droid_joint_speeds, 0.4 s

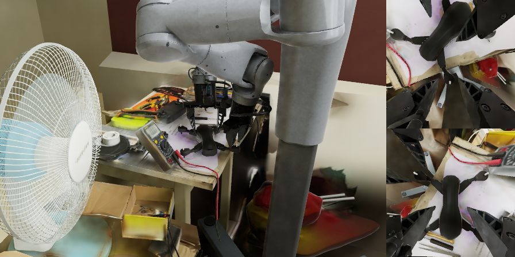R joints -29 -46 -4 -109 2 35 59, 275 -50 52, -11 23 -97, 90 45 1, 68. L joints 9 -79 36 -125 -146 -15 67, 166 -16 46, 14 -5 -99, -35 -94 0, 42. Camera -40 890 603, 31 -82 -48, -93 -36 0

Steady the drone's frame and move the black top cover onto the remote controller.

[-0.02, -0.02, -0.01, 0.02, -0.01, 0.00, -0.02, 0.20, 0.02, -0.01, 0.02, 0.03, 0.02, 0.00, -0.02, 0.49]
